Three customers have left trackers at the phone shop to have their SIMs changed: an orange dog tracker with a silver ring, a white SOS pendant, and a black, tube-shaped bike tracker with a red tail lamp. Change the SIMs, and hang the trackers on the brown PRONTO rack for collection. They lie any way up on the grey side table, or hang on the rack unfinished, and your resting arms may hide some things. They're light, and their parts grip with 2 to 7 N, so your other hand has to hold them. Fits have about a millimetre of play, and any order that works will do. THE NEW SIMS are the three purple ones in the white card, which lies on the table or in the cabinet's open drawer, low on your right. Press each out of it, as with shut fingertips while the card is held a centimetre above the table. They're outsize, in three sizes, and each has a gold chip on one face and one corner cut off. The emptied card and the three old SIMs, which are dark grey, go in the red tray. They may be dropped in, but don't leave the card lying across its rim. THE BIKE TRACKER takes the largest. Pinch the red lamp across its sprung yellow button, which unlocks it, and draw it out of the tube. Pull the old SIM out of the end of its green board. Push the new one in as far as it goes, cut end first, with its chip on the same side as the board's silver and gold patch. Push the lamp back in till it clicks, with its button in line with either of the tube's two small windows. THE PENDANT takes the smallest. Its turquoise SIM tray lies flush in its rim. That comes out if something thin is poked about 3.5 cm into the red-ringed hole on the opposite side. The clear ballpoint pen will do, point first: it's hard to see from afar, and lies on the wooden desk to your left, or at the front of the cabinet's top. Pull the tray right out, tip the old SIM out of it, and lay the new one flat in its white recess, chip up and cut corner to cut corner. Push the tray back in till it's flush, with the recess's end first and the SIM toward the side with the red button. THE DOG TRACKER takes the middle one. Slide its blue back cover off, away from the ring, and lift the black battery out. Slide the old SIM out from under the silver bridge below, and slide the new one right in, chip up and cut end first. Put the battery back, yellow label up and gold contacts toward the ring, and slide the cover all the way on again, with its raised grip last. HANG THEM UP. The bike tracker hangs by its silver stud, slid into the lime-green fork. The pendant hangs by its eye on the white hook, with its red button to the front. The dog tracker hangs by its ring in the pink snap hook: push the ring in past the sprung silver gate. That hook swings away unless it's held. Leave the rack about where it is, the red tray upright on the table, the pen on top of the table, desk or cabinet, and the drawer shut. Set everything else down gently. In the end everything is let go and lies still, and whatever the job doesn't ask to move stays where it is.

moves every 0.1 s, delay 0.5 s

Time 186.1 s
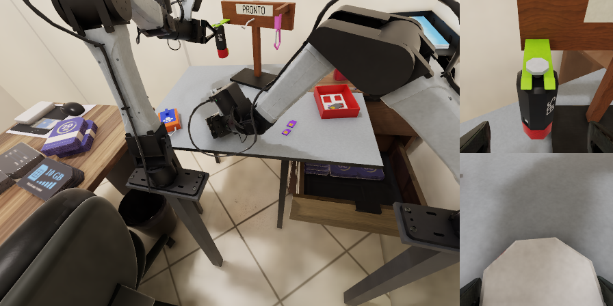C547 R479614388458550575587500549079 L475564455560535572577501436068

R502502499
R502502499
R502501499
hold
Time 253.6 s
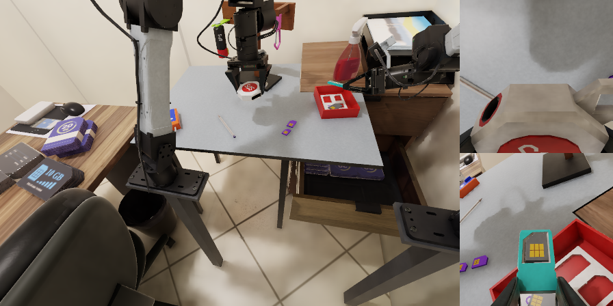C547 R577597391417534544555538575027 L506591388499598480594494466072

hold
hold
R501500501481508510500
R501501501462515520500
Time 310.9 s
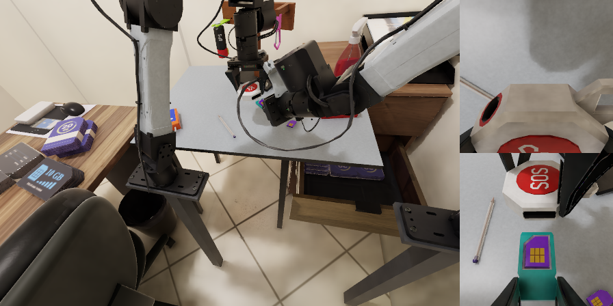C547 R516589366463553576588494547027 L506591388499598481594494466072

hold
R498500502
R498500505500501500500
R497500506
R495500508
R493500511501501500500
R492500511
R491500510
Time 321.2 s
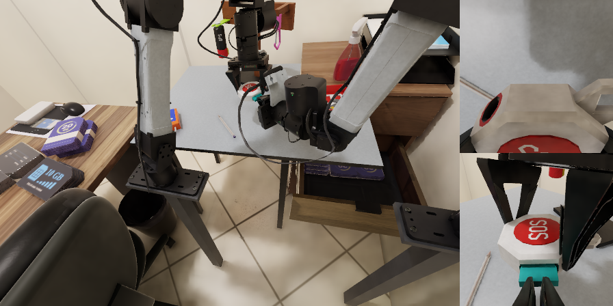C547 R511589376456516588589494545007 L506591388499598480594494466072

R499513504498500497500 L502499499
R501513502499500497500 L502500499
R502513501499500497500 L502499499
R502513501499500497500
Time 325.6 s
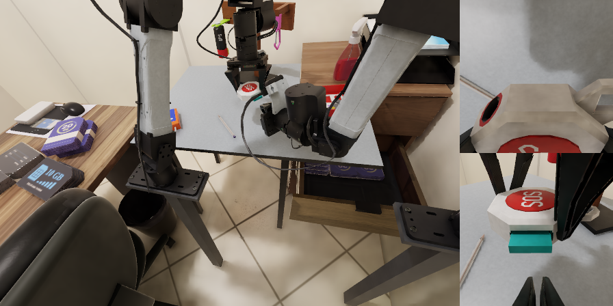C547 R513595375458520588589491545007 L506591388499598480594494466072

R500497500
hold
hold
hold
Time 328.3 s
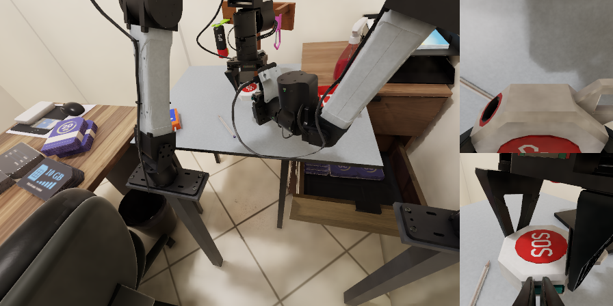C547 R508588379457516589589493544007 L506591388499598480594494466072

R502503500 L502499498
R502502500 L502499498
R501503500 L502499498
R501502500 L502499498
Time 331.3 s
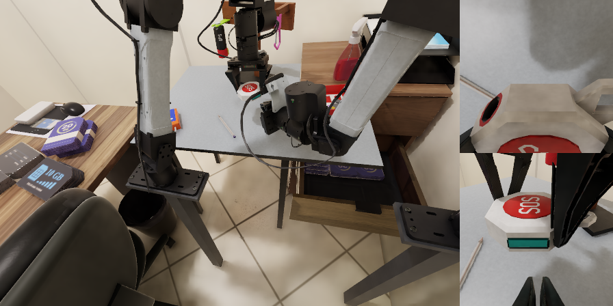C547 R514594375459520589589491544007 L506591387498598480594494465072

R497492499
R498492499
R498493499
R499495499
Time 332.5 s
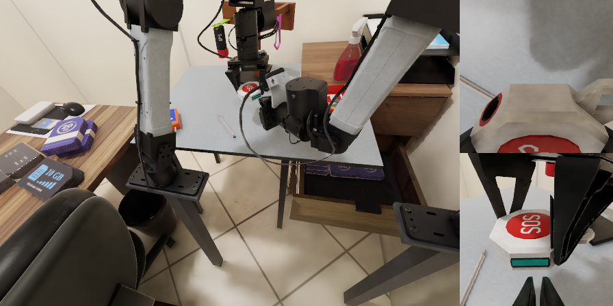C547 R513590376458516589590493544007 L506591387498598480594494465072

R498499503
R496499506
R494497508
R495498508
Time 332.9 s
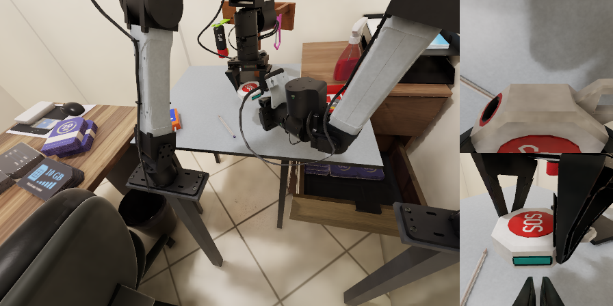C547 R512591376458517589590493544007 L506591387498598480594494465072

R496501508
R497503509
R498504508
R500507506
R501509504
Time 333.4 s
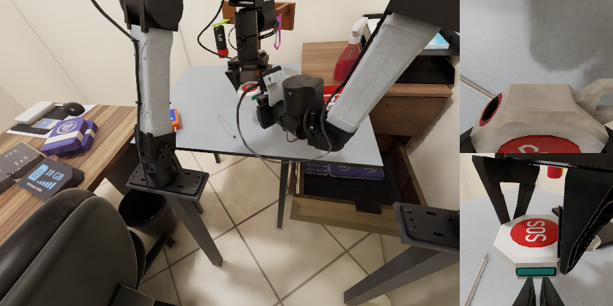C547 R511589377457516589590493544007 L506591387498598480594494465072

R501509503
R501509503
R501509503
R502509504
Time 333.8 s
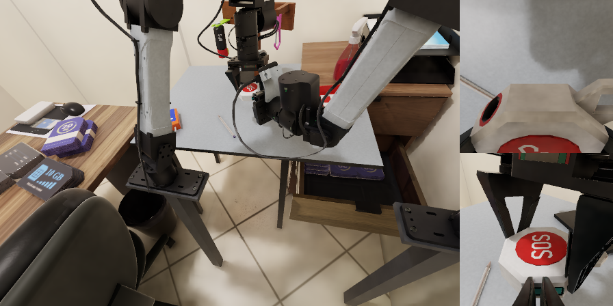C547 R509587378457515589589494544007 L506591387498598480594495465072

R501509503
R501509502
R501508501 L501500498
R502506501 L501500497
R503504502 L501500497
R502502501 L501500497
R502502501 L501500497
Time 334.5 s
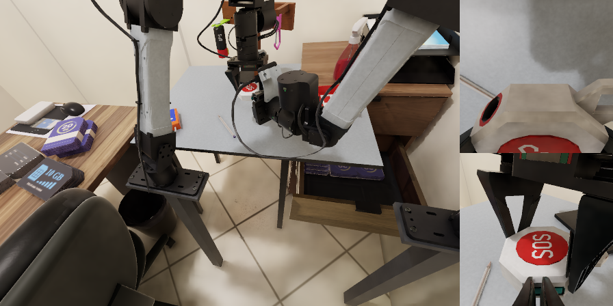C547 R508588379457515589589494544007 L506591388498598481594495465072

R502500501 L501500498
R502500501 L501500498
R502500501 L501500498
L501500498
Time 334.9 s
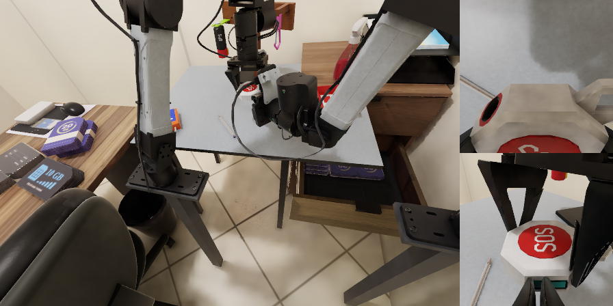C547 R508589379457516589589493545007 L506591388498598481594495465072

L501500498
R503498486 L501500498
R505496471499498499500 L501500498
R506495464499497499500
R508484464 L497501501
R510479467502500503500 L496501502
R509481481502502503500 L496501502
R505484494503503504500 L496501503
R502488498502502504500 L489496515506497496490
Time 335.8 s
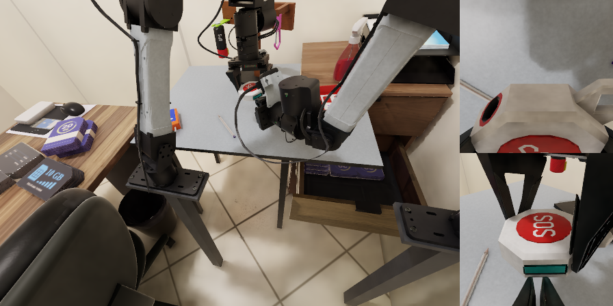C547 R510592376457520588589492545007 L507591387501598480594492466072

R501489497502501503500 L483492527511493490490
R499491495501501503500 L480486531514492485490
R499491495501501503500 L482481529515493484490
R499491495501501503500 L488481524514495483490
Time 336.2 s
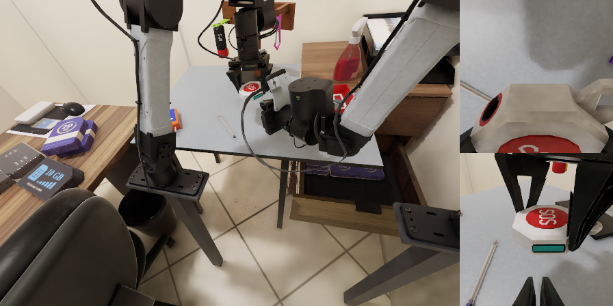C547 R513589369456519588588492546007 L507591387501598479594492466072

R499490495 L490483521513496482490
R500491496 L490485520513496482490
R499492496 L490484520513496482490
R499496496 L491483520512495482490
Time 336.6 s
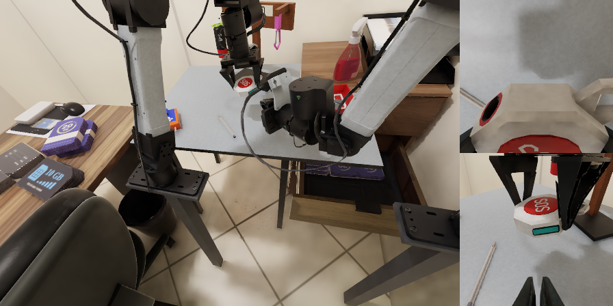C547 R513588369457519588589492545007 L503589396512599492595486473072

R499499497 L491483520512494481490
R500501498 L491483519512494481490
R501501498 L491483518512495481490
R501502499 L492482518512495481490
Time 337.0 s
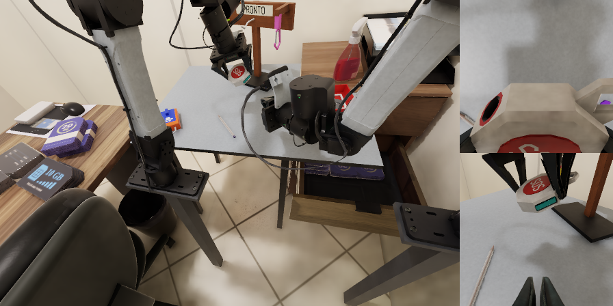C547 R513587370458517589590493544007 L499584405530595512594473477072

L492483518512495481490
L492483518512495480490
L492483518512495480490
L496491518509495481490
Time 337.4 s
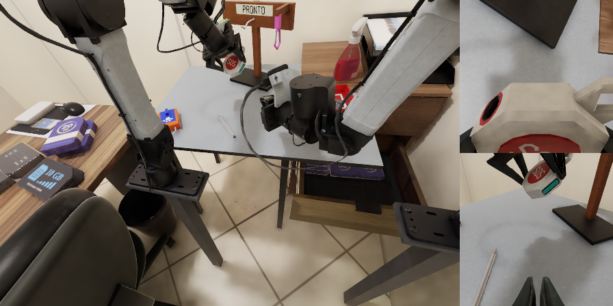C547 R513586369458516589590494544007 L495579414545584531589460479072

L500499519506496483490
L510499517502499488490
L516502515499501493490
L519499514499502496490
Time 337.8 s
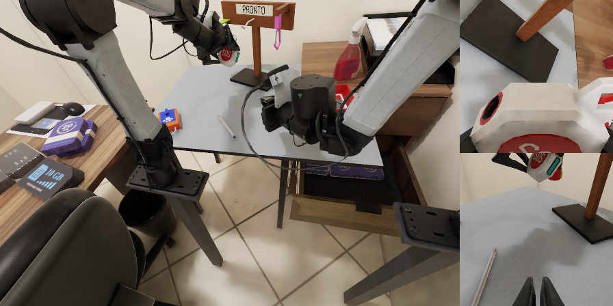C547 R513586369458517589590494544007 L492574424556566549582447478072

L520488517503503497490
L520483516505503497490
L516485514505503498490
L514489511503502498490
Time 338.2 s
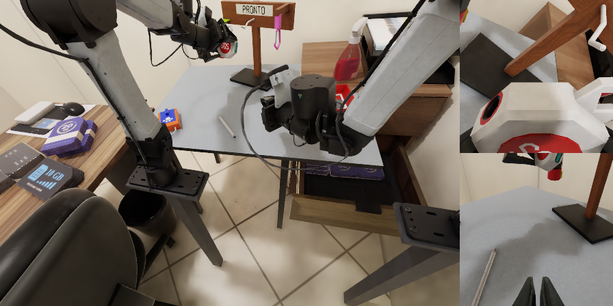C547 R513586369458517589590494544007 L492572431562552558575438476072

L513491511503502499490
L511492509503502499490
L508494505503502499490
L505496501
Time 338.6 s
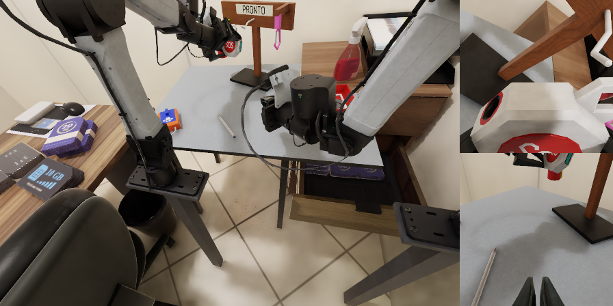C547 R513586369458517589590494544007 L496572434564551557573436476072

L505497499502502500490
L505498498
L504498498
L504498499
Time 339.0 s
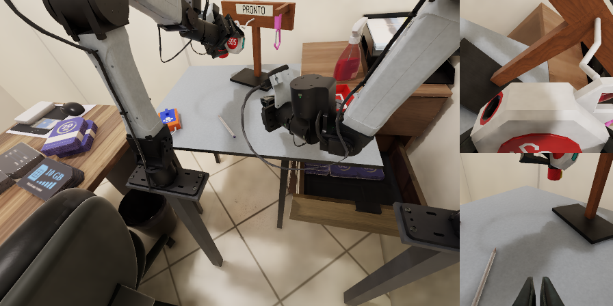C547 R513586369458517589590494544007 L498570436565550557572435475072

L504498499
L504498499
L504498499
L504498499
L503498499
L502498500
L501498500
L501498500
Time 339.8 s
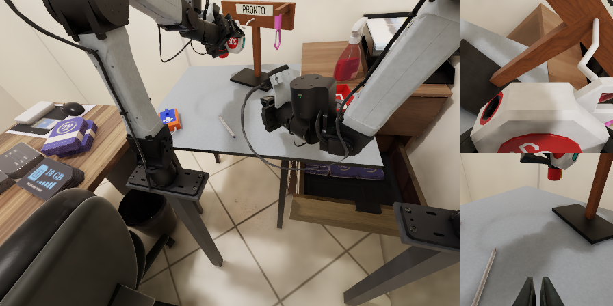C547 R513586369458517589590494544007 L498570436565550557572435475072

L501498500
L501498500
hold
hold
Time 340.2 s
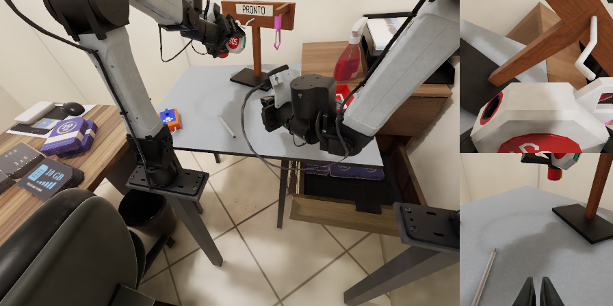C547 R513586369458517589590494544007 L499570436565550557572435474072

L502500502499501499490
L504502503
L504502504
L505504506499501499490
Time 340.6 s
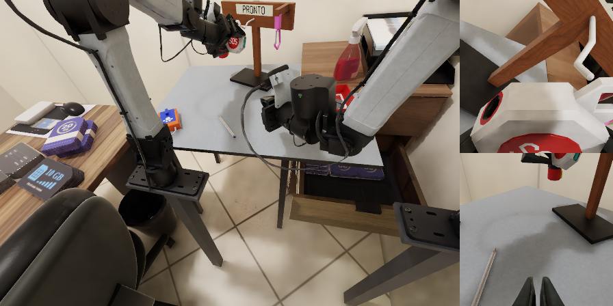C547 R513586369458517589590494544007 L499570436566550557572436473072

L506505508498502499490
L505503507
L504501505
L502501503
L501501504
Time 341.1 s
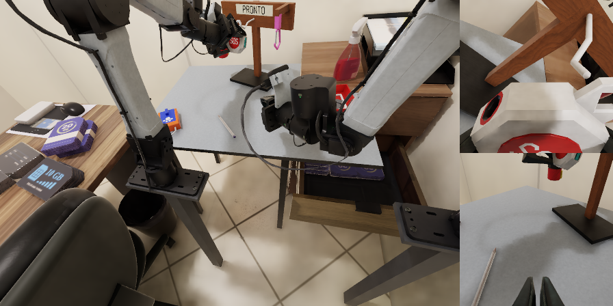C547 R513586369458517589590494544007 L500570436567549556571435472072

L501501504
L501501504
L500502502
L500503501
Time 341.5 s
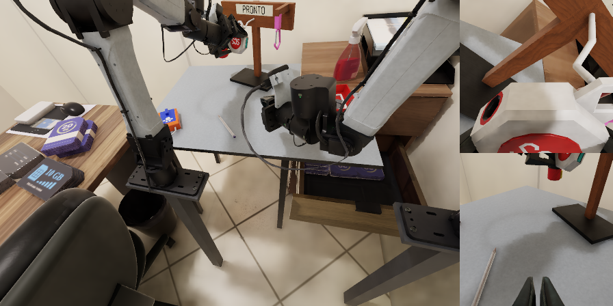C547 R513586369458517589590494544007 L501571436568549554570434472072

L500502501
hold
hold
hold
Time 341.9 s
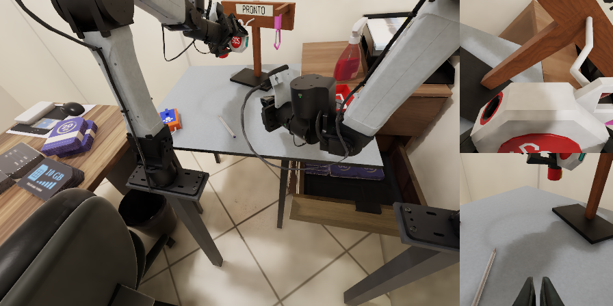C547 R513586369458517589590494544007 L501571437568549554570434471072

L501503503
L503506505
L505508507
L506507508
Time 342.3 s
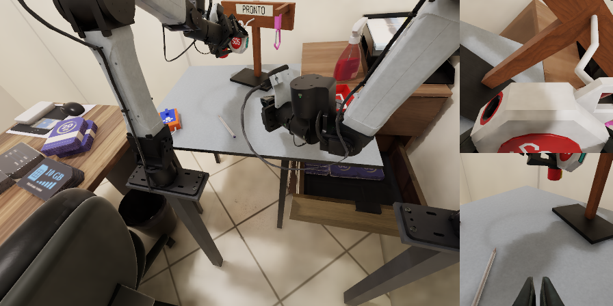C547 R513586369458517589590494544007 L502571437568550554570434472072

L507503510504499497490
L507503510507499494490
L504505505504498495490
L503508502504498494490
L503505502506498492490
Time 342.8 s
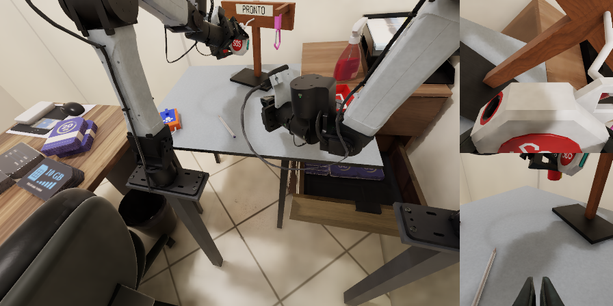C547 R513586369458517589590494544007 L502574439568550553570434473072

L503506502506499492490
L503506502505499492490
L503506502506499492490
L502506501506499492490
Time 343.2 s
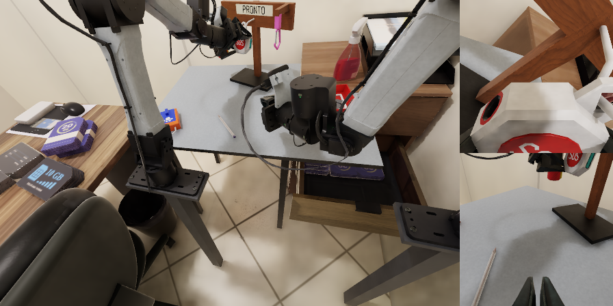C547 R513586369458517589590494544007 L505574442570543557567434467072

L500505499502499494490
L499505497498499497490
L498505496497499498490
L497505496
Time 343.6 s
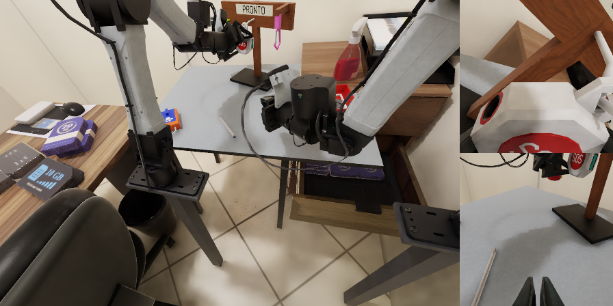C547 R513586369458517589590494544007 L507575445574531560561432460072

L497505496
L497505496
L497505497
L498504498
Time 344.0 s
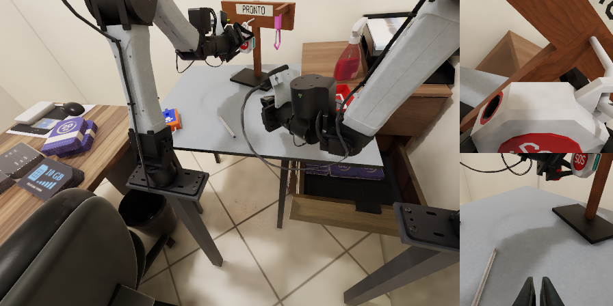C547 R513586369458517589590494544007 L508575446575524561558431456072

L498502499
hold
hold
hold
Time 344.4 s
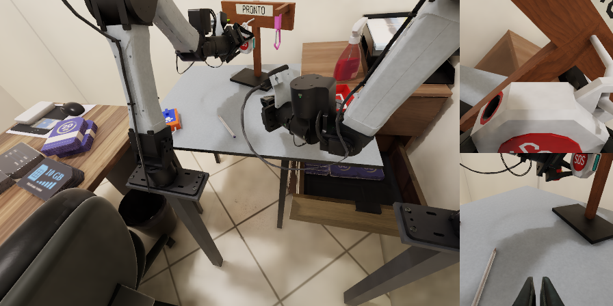C547 R513586369458517589590494544007 L508575445575524561557430457072

hold
L499499500501499501528
L499499500501499501528
L499499500501499501522
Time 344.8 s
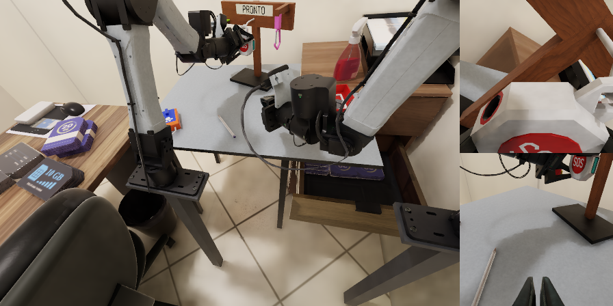C547 R513586369458517589590494544007 L507576444575524561557429458072

hold
hold
L500498500
L487491496502499500500
L474485492503498501500
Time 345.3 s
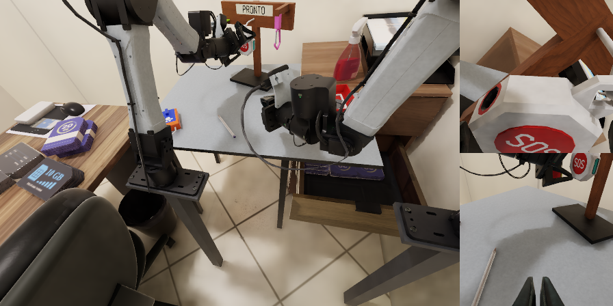C547 R513586369458517589590494544007 L507576444575524561557429458098

L470481491504498501500
L469484488503499501500
L472492482
L473499476497501502500
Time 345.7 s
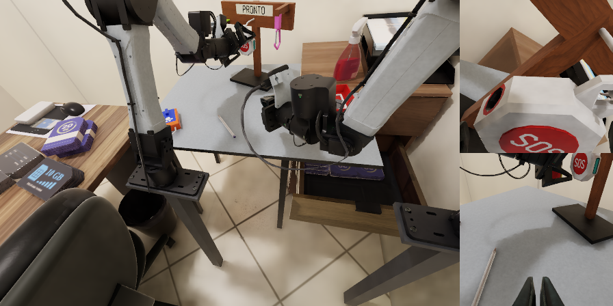C547 R513586369458517589590494544007 L507577444575525562558430459098

L472500475495501503500
L468495480494498508500
L464490486493496512500
L463492485492496514494
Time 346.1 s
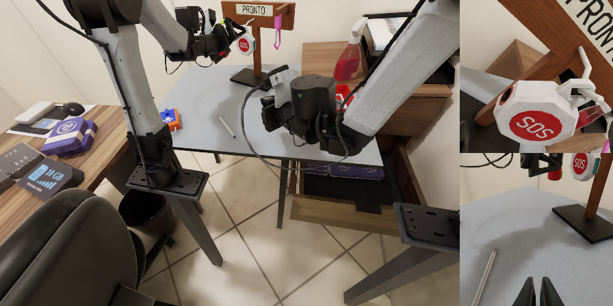C547 R513586369458517589590494544007 L498571441572523566560432458098

L463492487493496515494
L474489496498497511500
L474491496498497511500
L470496491493496512500
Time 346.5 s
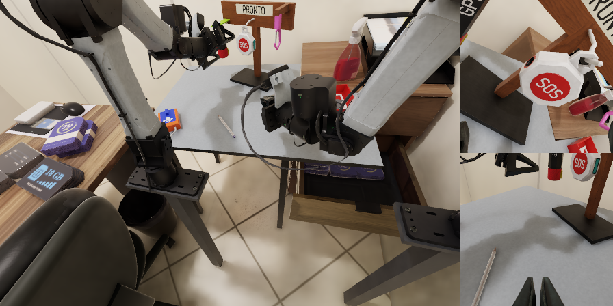C547 R513586369458517589590494544007 L488572432568534564565431468098

L474495494495497510500
L472492496497497511500
L469495491493496513500
L473495494495497510500
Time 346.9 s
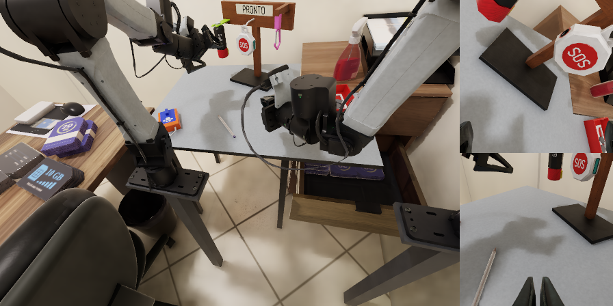C547 R513586369458517589590494544007 L478574425560553560575437481093

L471494496496497511500
L468497491492496513500
L473497493494497510500
L472500495493497511500
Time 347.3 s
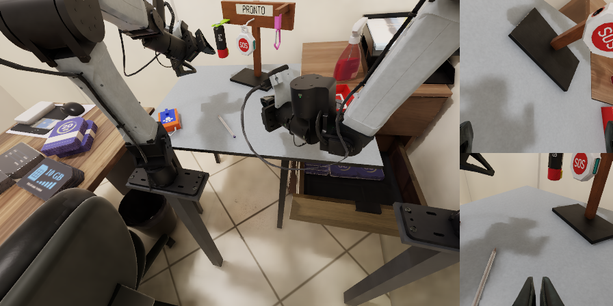C547 R513586369458517589590494544007 L470577418551567554582444492093

L469505491489496512500
L474505495491497510500
L470507494490496511500
L466508488487496512500
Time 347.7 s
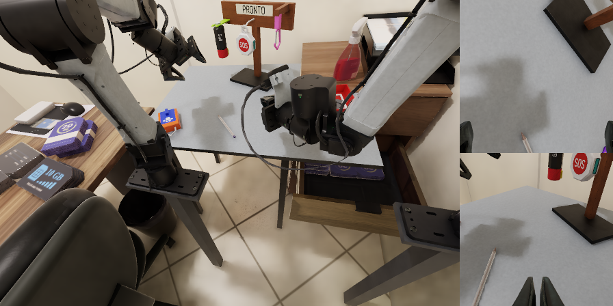C547 R513586369458517589590494544007 L461579412541579545588453502093

L470506490489496511500
L468505490489496512500
L464506486487495513500
L470505491490496511500
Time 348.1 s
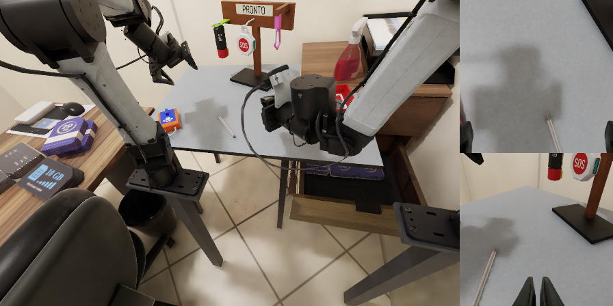C547 R513586369458517589590494544007 L454580407531588537592463510093

L468505490489496512500
L465506485486496513500
L471505490489496511500
L475514490489497510500
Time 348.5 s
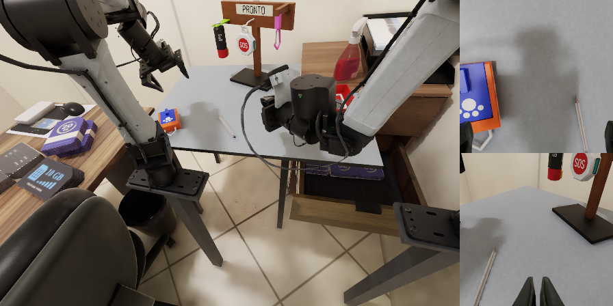C547 R513586369458517589590494544007 L446583401520595525595475518093

L479521488489497508500
L481525485488496506500
L487530486489497504500
L492529493493498502500
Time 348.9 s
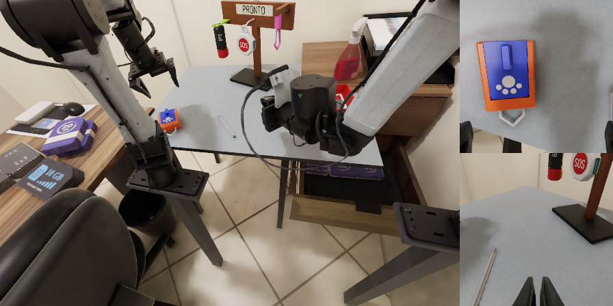C547 R513586369458517589590494544007 L437585395508599513597489524093

L495527495495499501500
L497523495495499500500
L497519495496499500500
L497517496496499500500
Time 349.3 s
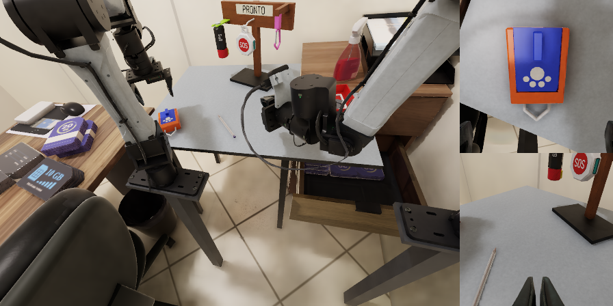C547 R513586369458517589590494544007 L432590391500600504596499526093

L498516496496499500500
L498515496496499499500
L501512496496499498500
L504509497496499498500
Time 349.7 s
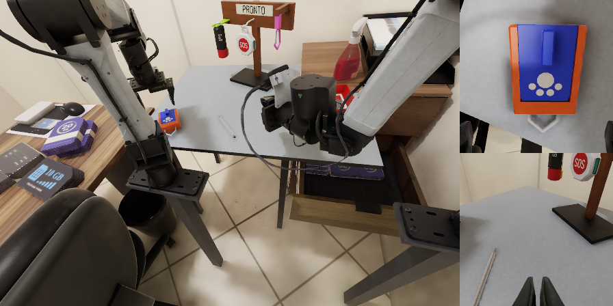C547 R513586369458517589590494544007 L431596391499600503596501526093

L504508498497499498500
L504507498497499498500
L503507498496499498500
L502507498496499498500
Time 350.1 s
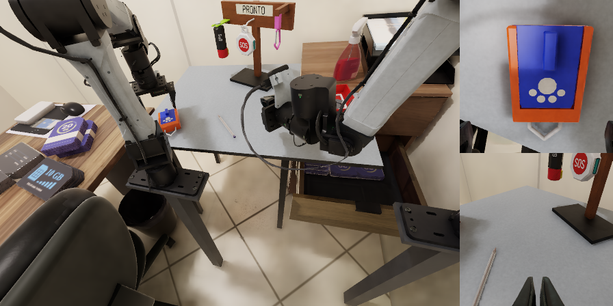C547 R513586369458517589590494544007 L431599391498600503596501526093

L502507498496499498500
L502506498497499498500
L502504499
L502502499
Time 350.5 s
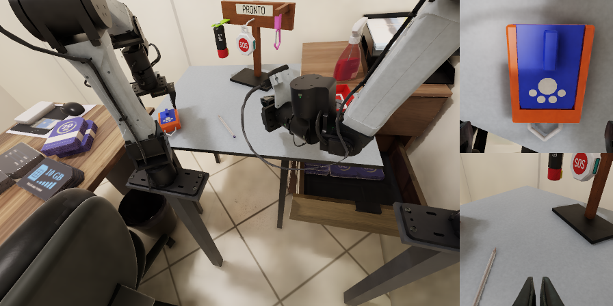C547 R513586369458517589590494544007 L431600391498600503596501526093

hold
hold
hold
hold
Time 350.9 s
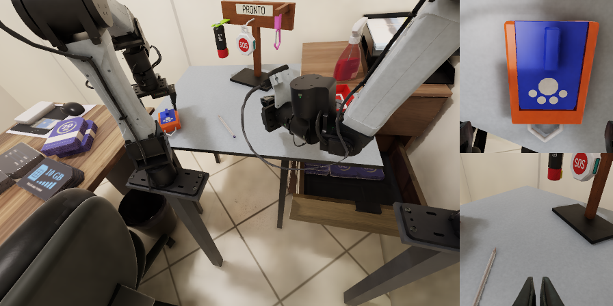C547 R513586369458517589590494544007 L431601390499600500596501526093

hold
L503508501500502500500
L506517502499503500500
L506516501499503500500
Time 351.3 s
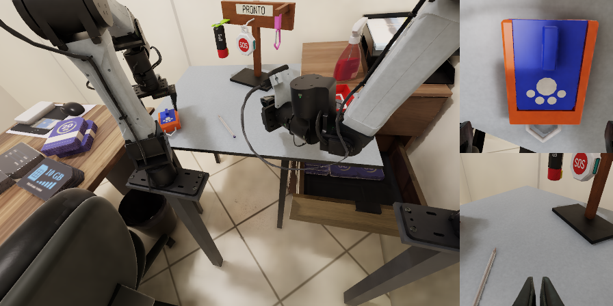C547 R513586369458517589590494544007 L432601390500600500596500527093

L505518498498503500500
L502517499
L502514498
L502513496
L501511499
